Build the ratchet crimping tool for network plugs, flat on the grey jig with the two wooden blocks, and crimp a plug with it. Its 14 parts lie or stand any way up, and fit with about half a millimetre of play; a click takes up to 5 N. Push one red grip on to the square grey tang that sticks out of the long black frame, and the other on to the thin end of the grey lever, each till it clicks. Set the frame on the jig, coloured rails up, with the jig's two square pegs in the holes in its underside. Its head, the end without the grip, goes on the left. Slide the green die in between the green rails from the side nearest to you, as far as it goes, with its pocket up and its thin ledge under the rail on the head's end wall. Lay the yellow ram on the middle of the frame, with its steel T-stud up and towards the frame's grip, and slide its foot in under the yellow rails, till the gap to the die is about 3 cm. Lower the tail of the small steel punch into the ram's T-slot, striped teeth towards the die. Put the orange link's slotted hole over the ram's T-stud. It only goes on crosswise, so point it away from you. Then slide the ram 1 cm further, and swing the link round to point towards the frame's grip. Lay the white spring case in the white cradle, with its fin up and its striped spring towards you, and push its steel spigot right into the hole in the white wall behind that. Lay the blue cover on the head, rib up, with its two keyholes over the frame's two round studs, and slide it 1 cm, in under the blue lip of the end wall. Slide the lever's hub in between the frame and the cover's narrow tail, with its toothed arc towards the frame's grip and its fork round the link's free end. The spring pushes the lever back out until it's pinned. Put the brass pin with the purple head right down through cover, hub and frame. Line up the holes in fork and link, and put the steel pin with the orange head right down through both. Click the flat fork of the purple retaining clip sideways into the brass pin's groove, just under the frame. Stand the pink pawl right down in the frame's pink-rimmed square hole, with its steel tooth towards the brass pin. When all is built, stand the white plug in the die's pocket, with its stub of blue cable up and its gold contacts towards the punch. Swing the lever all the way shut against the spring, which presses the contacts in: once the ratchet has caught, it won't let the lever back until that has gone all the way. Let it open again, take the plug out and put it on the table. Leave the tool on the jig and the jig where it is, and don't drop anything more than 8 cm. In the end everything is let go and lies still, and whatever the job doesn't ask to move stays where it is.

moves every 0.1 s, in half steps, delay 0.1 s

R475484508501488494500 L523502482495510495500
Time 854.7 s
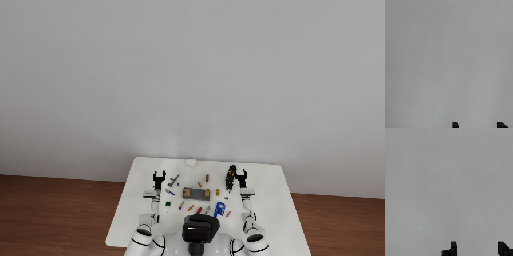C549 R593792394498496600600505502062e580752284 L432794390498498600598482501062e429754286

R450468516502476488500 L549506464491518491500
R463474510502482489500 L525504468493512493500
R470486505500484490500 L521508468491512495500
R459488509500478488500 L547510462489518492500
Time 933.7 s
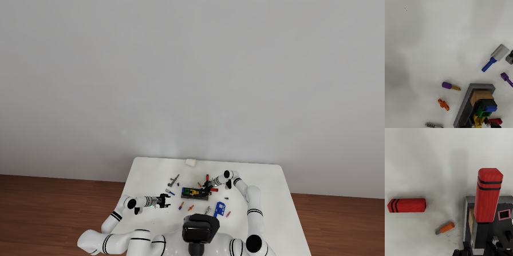C549 R520817365450586505491501400025e580721316 L458792333562575521491481598043e387721266

R498502498500500500493
hold
R498502498500500500481
R498500500500500500481
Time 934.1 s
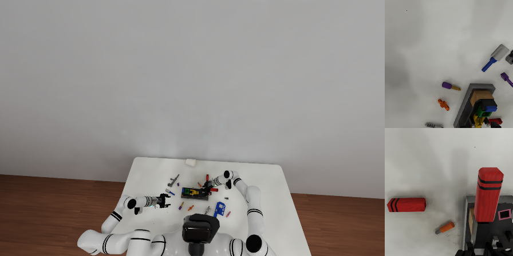C549 R519817365450586505490501400014e580722316 L458792333562575521491481598043e387721266

R498500500500500500486
R498500500500500500486
R498500500500500500486
hold
R504500499
R510500498
R516500497
R520500497
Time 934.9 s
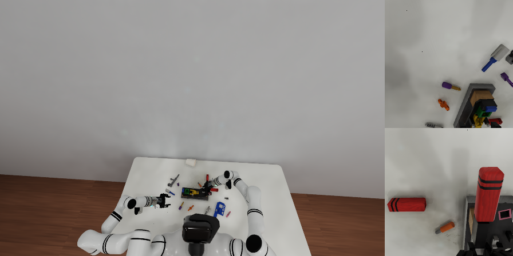C549 R520817364449586506491501400014e580722316 L458792333562575521491481598043e387721266

R520502497
R516504497
R514504498
R514504498
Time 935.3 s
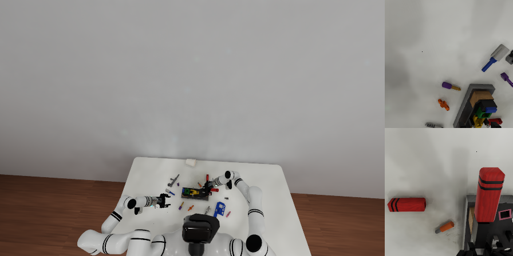C549 R520817364449586506490501400014e582722316 L458792333562575521491481598043e387721266

R514504498
R514504498
R514504498
R514504498
R514504500
R514504500
R512504498
R512504500
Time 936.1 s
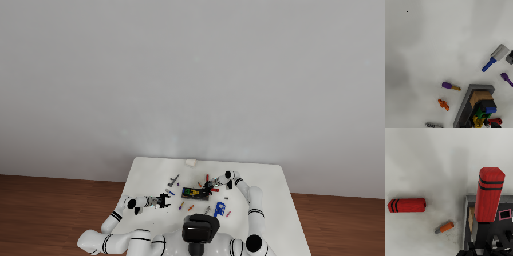C549 R521817364449586506490501400014e582722316 L458792333562575521491481598043e387721266

R512504500
R510504498
R510504500
R510504500
R510504500
R508504499
R508504501
R508504501
R508504501
R508504501
R508504501
R508502501
R514502500
R520502499
R520502499
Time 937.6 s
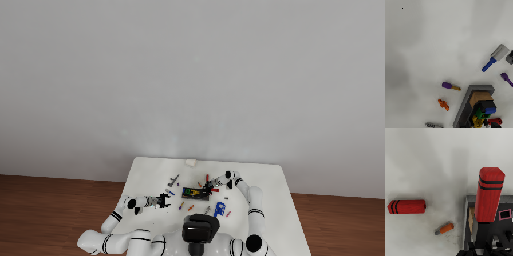C549 R522817364449586505490501400014e582722316 L458792333562575521491481598043e387721266

R516504499
R510502500
R508502501
R508502501
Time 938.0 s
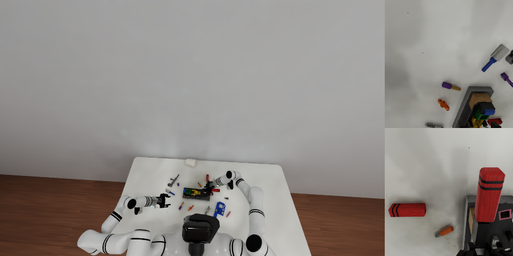C549 R523817364449586505490500400014e583721315 L458792333562575521491481598043e387721266

R506502501
R506502501
R506502501
R506502501
R506502501
R506502501
R506502501
R506502501
R506502501
R504502499
R500500500
R500500500500500500514
R500500500500500500512
R498500500500500500510
R492496501
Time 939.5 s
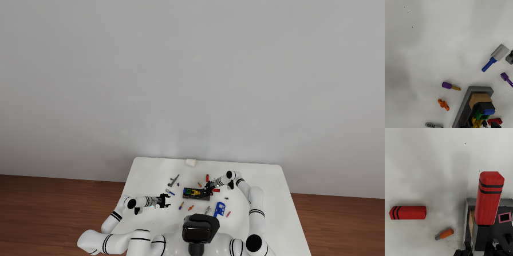C549 R524818364451587505491501400025e583721315 L458792333562575521491481598043e387721266

R490496502
R490496500
R490496500
R494486501
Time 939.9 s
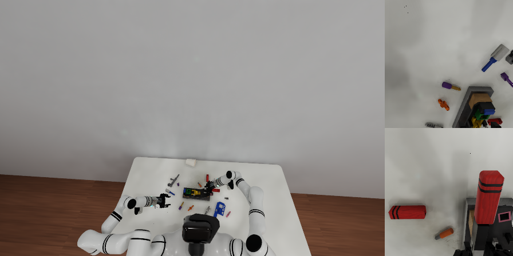C549 R523817364450587505491500400025e584721316 L458792333562575521491481598043e387721266

R498476502
R501462504
R502452502
R502468502
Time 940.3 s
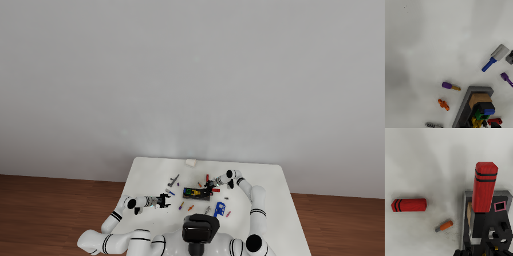C549 R522811364449586505490500401025e586718316 L458792333562575521491481598043e387721266

R505488503
hold
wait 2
R523466492499500494500
R546434485498502486500
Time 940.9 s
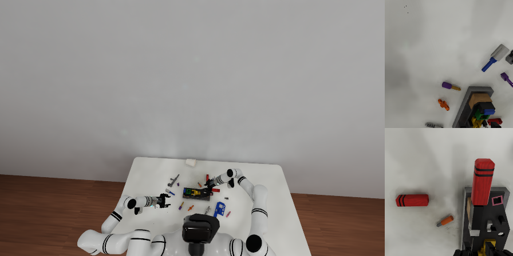C549 R524807362451587504490499401025e589713316 L458792333562575521491481598043e387721266

R565434488501500480506
R569454487502500477506
R568464483501500478500
R541476489500500488500
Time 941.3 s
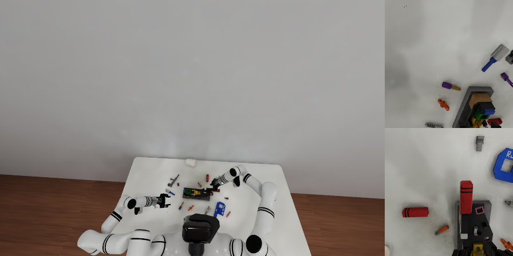C549 R536797359464593504489500401030e596703316 L458792333562575521491481598043e387721266

R541502491500500488500
R554526481499502482500
R566532479499502478500
R554540483499500482500
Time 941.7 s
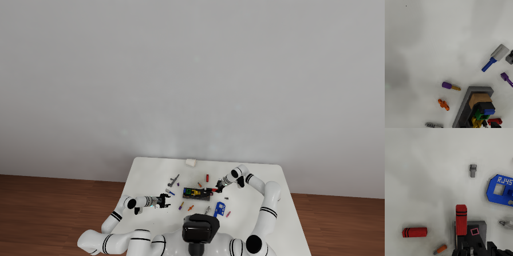C549 R547800356475597504488501401030e597699315 L458792333562575521491481598043e387721266

R546552487499500484500
R538558484498502486500
R522538488499502492500
R517534491499500496500e503530493
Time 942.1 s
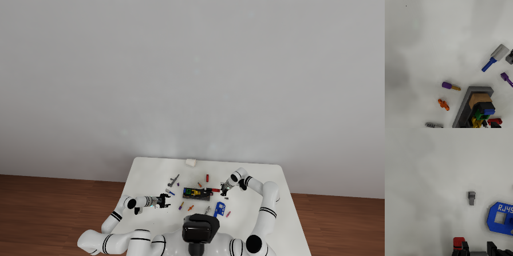C549 R555809353485599503487501401030e597702315 L458792333562575521491481598043e387721266

R517538491499500496500e501534494
R520544485497502494500
R513534490499502494500
R505520495
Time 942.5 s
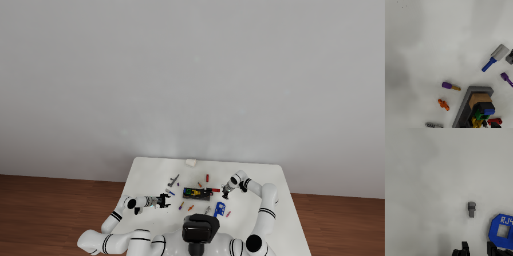C549 R559816352489599503487502401030e597706314 L458792333562575521491481598043e387721266

R503516495
R506516497
R505518495
R506518497500500498500
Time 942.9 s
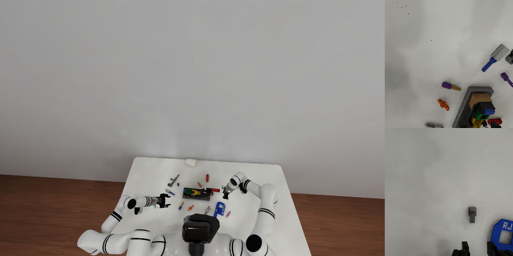C549 R560819352489599504487502401030e597708314 L458792333562575521491481598043e387721266

R505516495
R503516495e497522494
R504514497498500498500e499522494
R503512493
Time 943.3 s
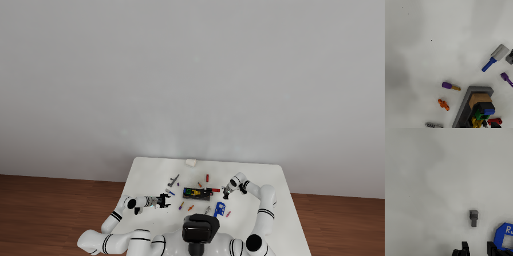C549 R561822352491600503487502401030e596710314 L458792333562575521491481598043e387721266

R499506494
R499502496
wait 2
R523514494
R541524493
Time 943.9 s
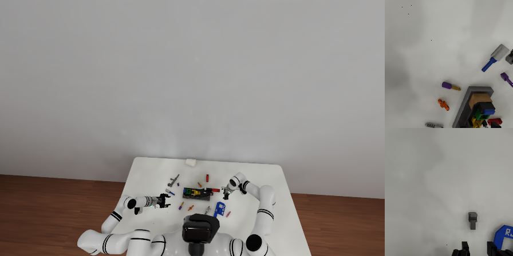C549 R562823351491600503488501401030e596712313 L458792333562575521491481598043e387721266

R540522496
R528522498
R522524499
R519524495
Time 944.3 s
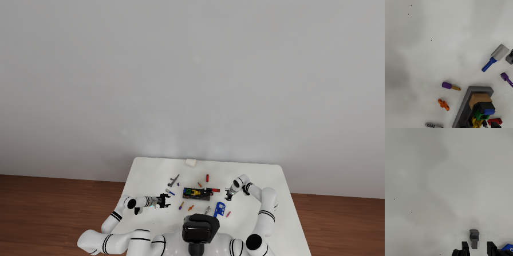C549 R569828351491600503487501401030e598714311 L458792333562575521491481598043e387721266

R508514497
R502514500
R498516500
R496516499
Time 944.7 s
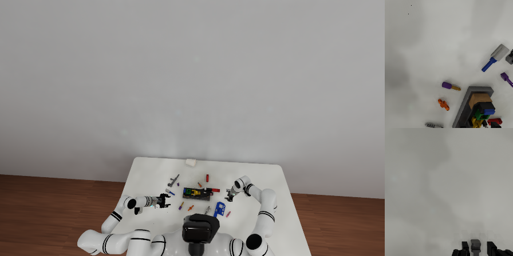C549 R570830350491600503487501401030e598717310 L458792333562575521491481598043e387721266

R496516499
R498516500
R498516500
R498512500
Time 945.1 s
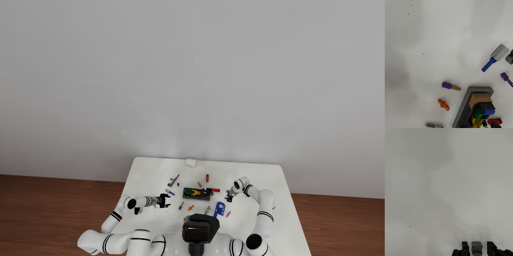C549 R570833350491600503487501401030e597719310 L458792333562575521491481598043e387721266

R498508500
R500504500500500500489
R500502500502500500489
R500502500502500500491
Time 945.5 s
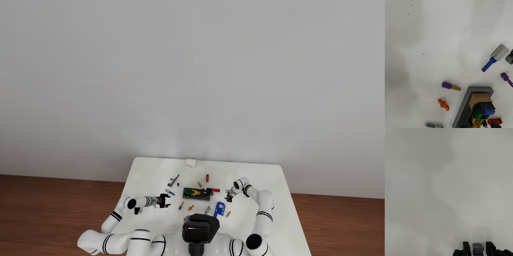C549 R570834350491600503487502401021e596720310 L458792333562575521491481598043e387721266

hold
R502500500500500500480
R500500500500500500481
R500500500500500500486
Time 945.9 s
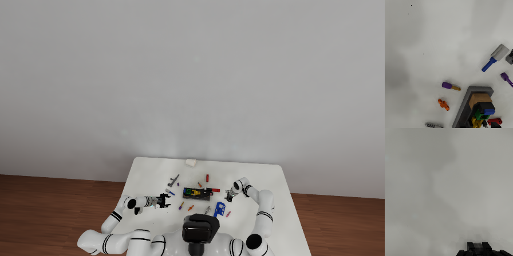C549 R570834350491600503487502401015e597719310 L458792333562575521491481598043e387722265

R500500500500500500486
R500500500500500500486
hold
R500486500 L518498499512508500500
R500472500 L536498500522516501500
R484454501498506502490 L550498498528520498496
R466442503497512507490 L551498500530522497500
